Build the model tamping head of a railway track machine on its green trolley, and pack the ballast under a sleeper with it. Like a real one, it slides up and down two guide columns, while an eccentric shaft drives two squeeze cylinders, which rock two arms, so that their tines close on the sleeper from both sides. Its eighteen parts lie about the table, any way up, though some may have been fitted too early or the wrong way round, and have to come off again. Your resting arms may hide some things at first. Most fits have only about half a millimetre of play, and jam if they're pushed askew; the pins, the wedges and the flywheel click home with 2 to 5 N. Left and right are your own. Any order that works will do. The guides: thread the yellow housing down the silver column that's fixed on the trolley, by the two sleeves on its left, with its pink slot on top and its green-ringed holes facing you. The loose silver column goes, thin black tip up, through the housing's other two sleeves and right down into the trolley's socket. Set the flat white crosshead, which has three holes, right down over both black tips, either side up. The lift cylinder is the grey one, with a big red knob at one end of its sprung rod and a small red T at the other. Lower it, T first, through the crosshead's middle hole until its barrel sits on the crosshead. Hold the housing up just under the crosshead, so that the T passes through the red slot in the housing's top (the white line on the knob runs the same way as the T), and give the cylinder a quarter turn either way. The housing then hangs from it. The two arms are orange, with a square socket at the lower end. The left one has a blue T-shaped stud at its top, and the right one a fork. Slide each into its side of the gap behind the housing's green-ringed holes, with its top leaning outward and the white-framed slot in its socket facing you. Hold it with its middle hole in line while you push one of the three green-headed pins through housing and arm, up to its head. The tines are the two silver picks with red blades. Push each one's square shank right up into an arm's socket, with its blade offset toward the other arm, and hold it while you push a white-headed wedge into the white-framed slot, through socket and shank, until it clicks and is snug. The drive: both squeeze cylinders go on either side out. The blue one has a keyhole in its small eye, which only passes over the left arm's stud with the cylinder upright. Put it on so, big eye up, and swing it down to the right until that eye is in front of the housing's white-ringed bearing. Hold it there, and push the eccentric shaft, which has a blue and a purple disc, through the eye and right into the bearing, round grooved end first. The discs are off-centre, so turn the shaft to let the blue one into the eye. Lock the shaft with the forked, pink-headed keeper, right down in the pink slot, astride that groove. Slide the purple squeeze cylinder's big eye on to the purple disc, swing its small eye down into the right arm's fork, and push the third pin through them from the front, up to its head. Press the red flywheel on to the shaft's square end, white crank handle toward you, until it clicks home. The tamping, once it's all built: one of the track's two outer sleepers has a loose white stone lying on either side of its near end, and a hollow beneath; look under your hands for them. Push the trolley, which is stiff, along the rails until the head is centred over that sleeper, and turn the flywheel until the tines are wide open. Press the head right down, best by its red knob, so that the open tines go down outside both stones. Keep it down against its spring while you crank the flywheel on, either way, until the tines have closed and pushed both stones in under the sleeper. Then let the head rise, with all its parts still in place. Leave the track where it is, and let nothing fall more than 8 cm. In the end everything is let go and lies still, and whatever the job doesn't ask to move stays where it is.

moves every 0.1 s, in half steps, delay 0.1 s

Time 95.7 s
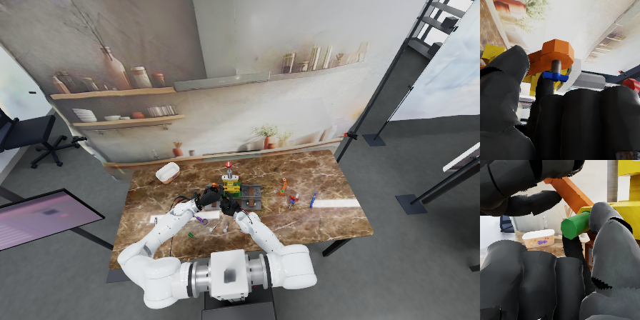C552 R470764400489471595586449494023e560757295 L462753405537535586572430497023e381732302

R495502493
R497504494
R497504494
R495504493
R494504495
R496504496
R497504494
R495502493
R495502493
R495504493
R495504493
R495504493
R495504493
R495504493
R496502496
R496502496
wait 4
R516520483500500500511 L497502470498500500508
R531540469498502502511 L495504439496500500508
R530542475498502500507 L495506445496500500505
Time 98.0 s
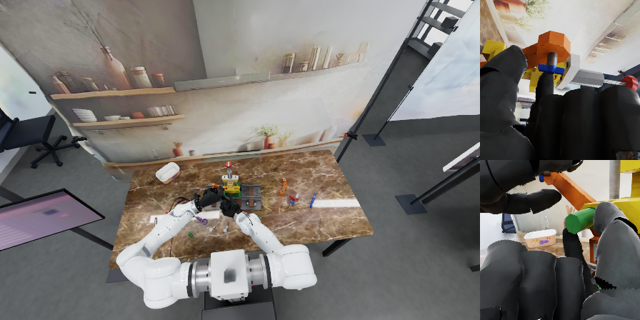C552 R472766397489471595586450494030e561757293 L461753401537535586571430498027e379731301

R542528484493512509500 L484520456482500496500
R561520487488522519500 L470530459470500493500
R545516490491516513500 L474524472480500496500
R543510496491518513500 L476522476478500496500
R554506501488524521500 L468526475468498493500
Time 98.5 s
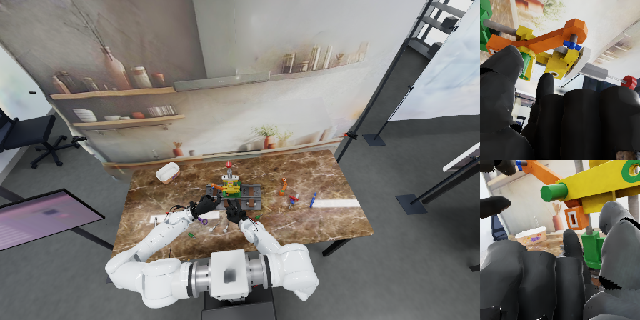C552 R482772393502476597590457488034e563757283 L457758392539547579568428509030e373727293

R566514500486528523500 L459534470465498493500
R568516502486528523500 L461534468465500493500
R566514506486528523500 L461534468463500493500
R566514506486528523500 L459532470463500493500
R567516510486530523500 L459532470465498493500
